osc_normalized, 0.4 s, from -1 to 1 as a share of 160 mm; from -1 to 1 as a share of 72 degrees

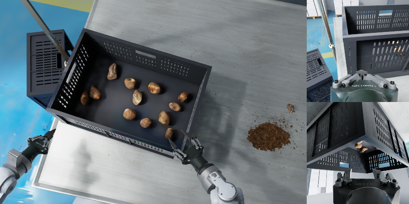R 399 -243 279, 62 63 -46, -68 73 7, 56. L 343 257 149, 79 -22 -57, -28 -96 -1, 0. Camera 200 -196 1350, 28 6 -96, 20 -98 0

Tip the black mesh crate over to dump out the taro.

[-0.129, 0.633, -0.109, -0.170, 0.047, 0.409, -0.11, 0.036, -0.070, 0.001, -0.007, -0.007, -0.002, 1.00]
